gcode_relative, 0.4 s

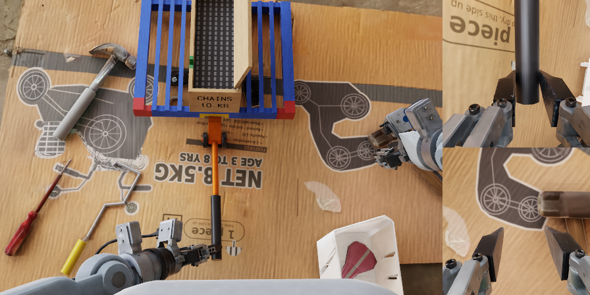R 375 -331 119, 22 17 -96, 51 -86 -3, 42. L 181 26 61, 22 -63 -74, 8 -75 66, 22. Camera 107 12 1219, 25 0 -97, -1 -100 0

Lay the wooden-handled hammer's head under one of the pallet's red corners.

T1 G91 G1 X3.8 Y-45.5 Z-12.7 A0.1 B-2.5 C3.8 S42.4
T2 G91 G1 X0.0 Y0.0 Z0.0 A0.0 B0.0 C0.0 S0.0
